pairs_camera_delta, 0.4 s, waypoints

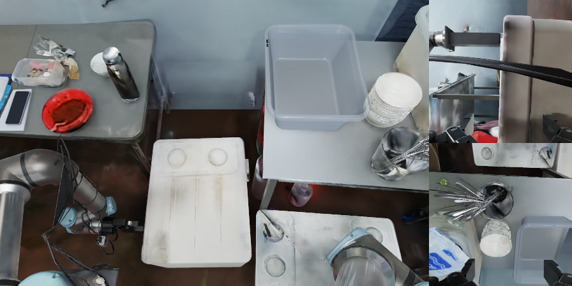R 497 -84 593, 8 -2 100, -100 -2 8, 88. L -321 365 1352, 100 1 -6, 5 47 88, 87. Camera 1728, -5 -46 -89

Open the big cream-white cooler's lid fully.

L: position x=+6 y=+0 z=+0 rotation rx=+0.1 ry=+0.2 rz=+0.0 grip=+1
